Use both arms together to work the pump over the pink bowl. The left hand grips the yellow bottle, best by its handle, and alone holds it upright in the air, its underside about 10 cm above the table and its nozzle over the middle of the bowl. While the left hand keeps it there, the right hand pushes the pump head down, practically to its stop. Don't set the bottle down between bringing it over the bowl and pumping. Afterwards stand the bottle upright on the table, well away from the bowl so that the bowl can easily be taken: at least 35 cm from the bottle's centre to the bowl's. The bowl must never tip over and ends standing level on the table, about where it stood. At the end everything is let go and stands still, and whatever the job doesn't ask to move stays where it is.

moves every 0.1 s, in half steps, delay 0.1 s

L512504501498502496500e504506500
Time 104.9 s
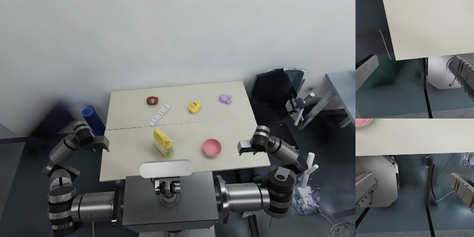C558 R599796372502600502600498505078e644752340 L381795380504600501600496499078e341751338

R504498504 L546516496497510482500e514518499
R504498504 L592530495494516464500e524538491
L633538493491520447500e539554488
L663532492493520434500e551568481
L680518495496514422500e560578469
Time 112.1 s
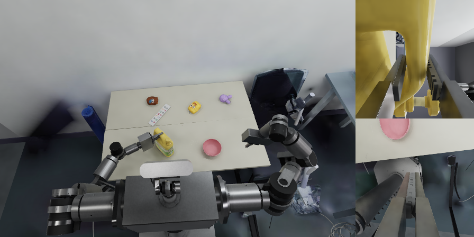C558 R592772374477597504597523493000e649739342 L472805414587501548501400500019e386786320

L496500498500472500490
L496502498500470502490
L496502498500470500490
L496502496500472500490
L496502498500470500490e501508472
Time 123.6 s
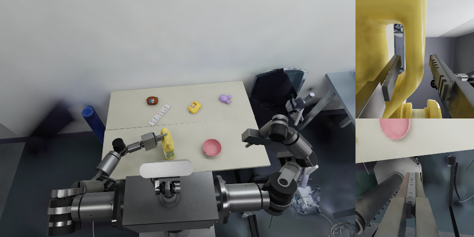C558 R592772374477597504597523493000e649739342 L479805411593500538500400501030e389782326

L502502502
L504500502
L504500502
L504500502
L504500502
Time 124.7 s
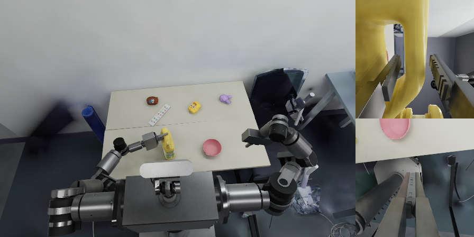C558 R592772374477597504597523493000e649739342 L480805411593501538501400501025e389781328

L500500500500500500481
L500500500500500500481
L500500498500500500481
L498496500500486500490
L496494502500470500490
L494498500500464498490
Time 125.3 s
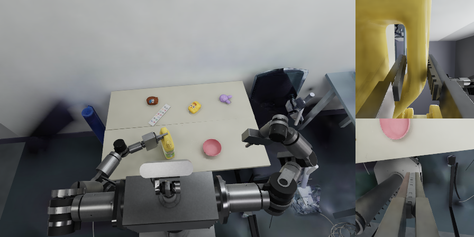C558 R592772374477597504597523493000e649739342 L480805412589501545501400500019e388784323

L494502498500464498490
L494500500498464500490e507522444
L496500496498466500490e511518448
L494500496500466500490
L494500498500464498490
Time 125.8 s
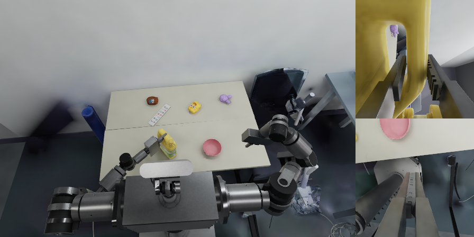C558 R592772374477597504597523493000e649739342 L478805412570501572501400500019e392791306

L496500498500464498490
L496498498498464498490e614486424
L496498498498464498490e556490459
L496498498500464498490
L494488498506476500490e500502506
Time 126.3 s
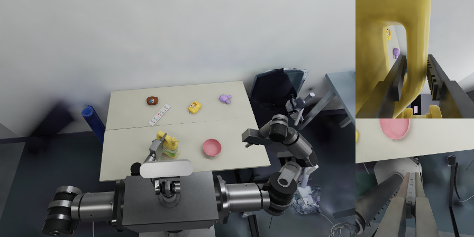C558 R592772374477597504597523493000e649739342 L477805412543502590500400502019e410791292

L500494496504494500490
hold
hold
hold
hold
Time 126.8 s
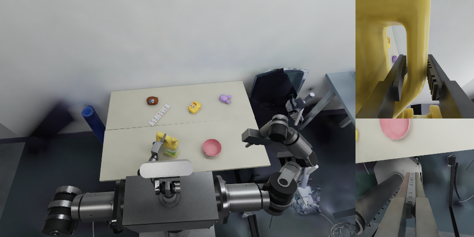C558 R592772374477597504597523493000e649739342 L476805411537501593500400501019e409791293

hold
hold
L500500500500500500514
L500500500500500500512
L500500500500500500505
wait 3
L500500500500514500500
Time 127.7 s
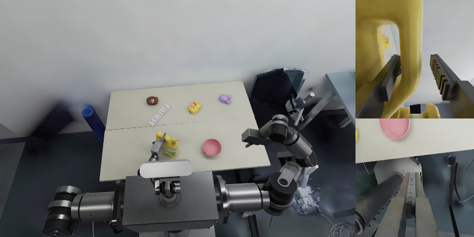C558 R592772374477597504597523493000e649739342 L477804411537500593500400500031e408791294

L502500502500530500500
L498500502500534502500
L498500502500532502500e415502556
L500500500500532498500e415498562
L498500502502534500500
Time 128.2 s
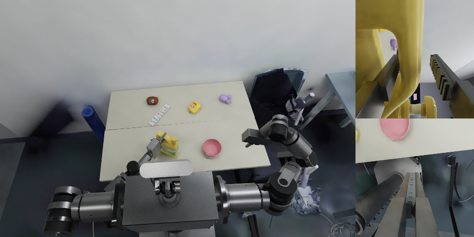C558 R592772374477597504597523493000e649739342 L477804411557500582500400501031e396792300

L500500500504534502500
L500498502502534498500
L500494502498534496500
L498498502500532500500
L498496502500532500500
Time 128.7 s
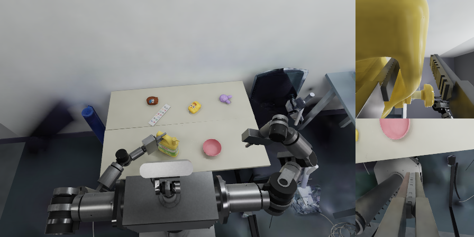C558 R592772374477597504597523493000e649739342 L477805411582501557500400501031e390789312

L498496502500534500500e478462581
L498496504500518500500e485474551
L498494504
hold
hold
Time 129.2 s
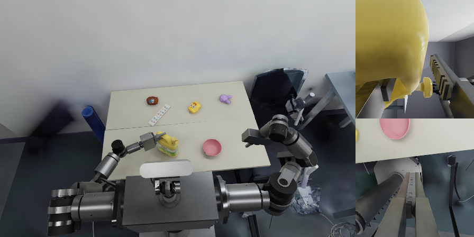C558 R592772374477597504597523493000e649739342 L477804412590501543501400501031e387784323

hold
hold
L500500500500500500469
L500500500500500500469
L500500500500500498481
L500500500500500498482
